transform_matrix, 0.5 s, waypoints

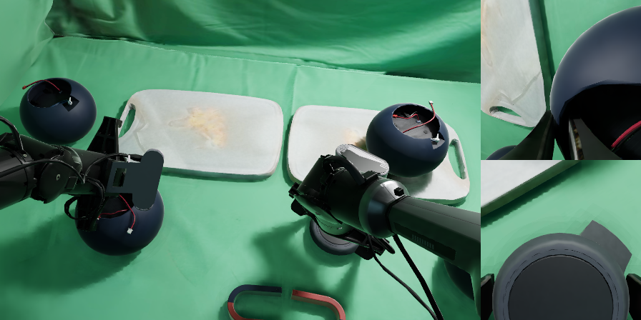R 354 -86 25, 30 -22 -93, -50 -86 5, 91. L 338 266 98, 55 -4 -83, -83 7 -55, 10. Camera 18 17 615, 59 11 -80, 18 -98 0
right matrix: 0.810 -0.504 0.300 0.354 -0.454 -0.862 -0.224 -0.086 0.372 0.045 -0.927 0.025; gripper: 0.091
left matrix: -0.085 -0.830 0.551 0.338 -0.996 0.073 -0.044 0.266 -0.003 -0.553 -0.833 0.098; gripper: 0.010

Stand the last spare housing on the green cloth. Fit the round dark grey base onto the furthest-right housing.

right matrix: 0.634 -0.743 0.212 0.353 -0.676 -0.667 -0.313 -0.087 0.375 0.055 -0.926 0.017; gripper: 0.086
left matrix: -0.093 -0.821 0.564 0.342 -0.996 0.080 -0.048 0.266 -0.006 -0.566 -0.824 0.100; gripper: 0.000
